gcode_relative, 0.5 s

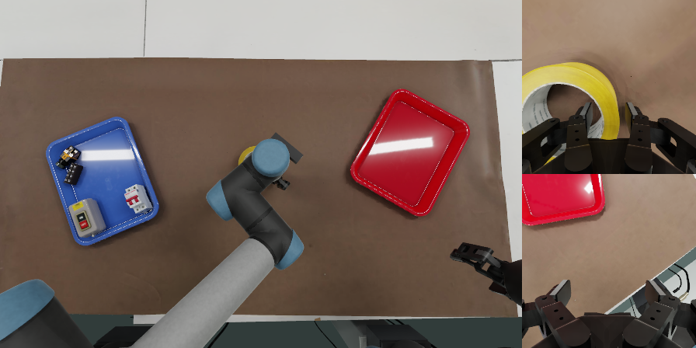R 328 -415 307, -2 0 -100, -65 -76 1, 85. L 552 -21 33, 0 0 -100, -65 -76 0, 39. Camera 445 -2 876, 13 0 -99, -1 -100 0

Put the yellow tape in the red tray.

T2 G91 G1 X-0.1 Y0.2 Z20.9 A0.0 B0.0 C0.0 S48.1
